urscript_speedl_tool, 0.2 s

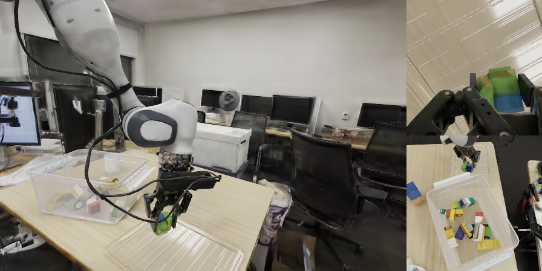R -81 379 472, -9 99 -13, -85 -15 -51, 51. Camera 433, 2 24 97, 100 -7 0

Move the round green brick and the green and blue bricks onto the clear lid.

speedl(in_tool([0.001, -0.002, 0.050, 0.00, -0.01, -0.02]), a=5)
rq_move(220)
